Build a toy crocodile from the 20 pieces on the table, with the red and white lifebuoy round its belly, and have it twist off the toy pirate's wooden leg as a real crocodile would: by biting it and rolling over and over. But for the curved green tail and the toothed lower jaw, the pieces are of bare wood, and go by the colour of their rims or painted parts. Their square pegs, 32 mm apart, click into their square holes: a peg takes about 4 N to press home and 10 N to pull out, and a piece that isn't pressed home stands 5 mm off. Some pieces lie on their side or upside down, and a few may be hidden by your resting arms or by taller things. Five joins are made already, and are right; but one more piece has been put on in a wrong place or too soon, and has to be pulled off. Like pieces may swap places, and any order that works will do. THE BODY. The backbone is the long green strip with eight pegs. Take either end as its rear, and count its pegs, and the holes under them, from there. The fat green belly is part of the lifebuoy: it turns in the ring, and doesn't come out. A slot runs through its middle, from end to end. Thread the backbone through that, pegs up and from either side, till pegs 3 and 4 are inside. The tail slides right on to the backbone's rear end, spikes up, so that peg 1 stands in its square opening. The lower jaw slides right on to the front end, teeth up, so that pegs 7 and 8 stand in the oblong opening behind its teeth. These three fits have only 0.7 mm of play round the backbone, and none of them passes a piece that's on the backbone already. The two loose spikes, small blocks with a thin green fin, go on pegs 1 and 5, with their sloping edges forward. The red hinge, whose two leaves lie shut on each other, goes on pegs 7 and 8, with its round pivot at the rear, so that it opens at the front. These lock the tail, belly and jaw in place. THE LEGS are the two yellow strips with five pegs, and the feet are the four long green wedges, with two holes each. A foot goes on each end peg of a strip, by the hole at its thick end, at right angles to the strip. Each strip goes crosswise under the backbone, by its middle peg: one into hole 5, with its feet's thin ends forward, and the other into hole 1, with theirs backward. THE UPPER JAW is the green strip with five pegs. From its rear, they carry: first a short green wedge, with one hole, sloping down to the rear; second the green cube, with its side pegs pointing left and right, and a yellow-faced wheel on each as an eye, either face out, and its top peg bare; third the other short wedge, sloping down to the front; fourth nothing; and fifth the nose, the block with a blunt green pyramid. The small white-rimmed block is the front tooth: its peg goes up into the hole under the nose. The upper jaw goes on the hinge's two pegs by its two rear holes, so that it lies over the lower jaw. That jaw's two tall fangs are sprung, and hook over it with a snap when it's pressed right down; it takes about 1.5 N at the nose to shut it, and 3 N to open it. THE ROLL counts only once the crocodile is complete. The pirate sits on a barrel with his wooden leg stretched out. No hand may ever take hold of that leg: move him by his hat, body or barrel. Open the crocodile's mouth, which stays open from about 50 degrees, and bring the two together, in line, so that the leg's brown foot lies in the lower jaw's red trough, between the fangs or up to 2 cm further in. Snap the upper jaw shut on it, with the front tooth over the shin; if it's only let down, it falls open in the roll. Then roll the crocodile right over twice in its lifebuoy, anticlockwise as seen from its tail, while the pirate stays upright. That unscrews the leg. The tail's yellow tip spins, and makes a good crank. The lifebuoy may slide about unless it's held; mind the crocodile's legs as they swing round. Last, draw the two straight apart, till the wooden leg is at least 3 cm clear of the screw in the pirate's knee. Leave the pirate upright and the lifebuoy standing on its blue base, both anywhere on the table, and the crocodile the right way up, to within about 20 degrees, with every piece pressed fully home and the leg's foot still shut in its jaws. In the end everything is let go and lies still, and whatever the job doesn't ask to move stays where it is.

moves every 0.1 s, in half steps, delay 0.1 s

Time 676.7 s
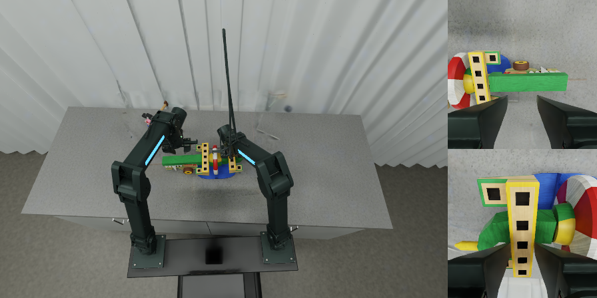C562 R506748374499596528400500495031 L449724364501600500400501496039

R500502496
R500502496
R500504496
R500502496
R500494500494500502490
R500488502488498503490
R500488502490498503490
R500488500
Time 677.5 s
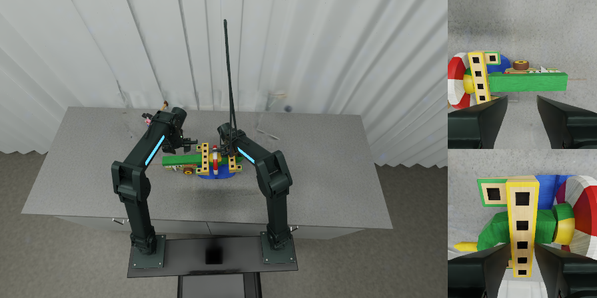C562 R506748375498597523400499494031 L449724364501600500400501496039

R502492500
R502494504
R502494506
R502494506
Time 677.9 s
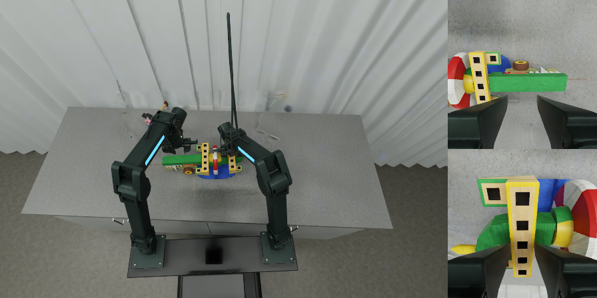C562 R506748374497598521400499494031 L449724364501600500400501496039

R502494506
R502494506
R502494506
R502494506
